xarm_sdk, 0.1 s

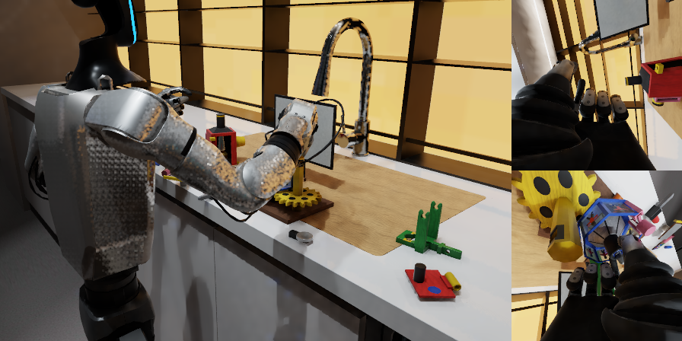R 361 -29 99, -24 45 -86, -86 -51 -3, 31, tips -7 -73 142, -5 -119 144, 3 -82 91, 19 -84 92, 32 -91 85. L 317 246 205, 61 -71 34, 69 69 21, 25, tips -3 83 138, -2 123 140, 6 89 85, 19 95 84, 32 100 78. Camera -221 -670 378, 60 73 -33, 77 -64 0
right.set_servo_cartesian([360.6, -29.2, 99.2, -178.3, 30.4, -58.3])
right.set_gripper_position(324)
right.move_thumb(-6.6, -73.1, 142.3)
right.move_index(-5.4, -118.7, 143.6)
right.move_middle(3.4, -82.2, 91.1)
right.move_ring(18.7, -84.1, 91.9)
right.move_little(32.0, -91.0, 84.5)
left.set_servo_cartesian([317.1, 246.2, 204.9, 31.1, 66.3, -15.9])
left.set_gripper_position(260)
left.move_thumb(-2.6, 82.8, 137.6)
left.move_index(-1.8, 122.5, 139.6)
left.move_middle(5.8, 88.7, 85.2)
left.move_ring(18.9, 95.2, 84.5)
left.move_little(32.3, 100.0, 78.3)

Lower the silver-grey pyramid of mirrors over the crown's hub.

right.set_servo_cartesian([361.7, -31.3, 104.3, -178.1, 30.3, -58.1])
right.set_gripper_position(390)
left.set_servo_cartesian([317.2, 246.4, 204.7, 31.1, 66.3, -15.8])
left.set_gripper_position(284)
left.move_thumb(-2.5, 83.0, 137.6)
left.move_index(-1.8, 122.3, 139.5)
left.move_middle(5.9, 88.7, 85.2)
left.move_ring(18.9, 95.2, 84.4)
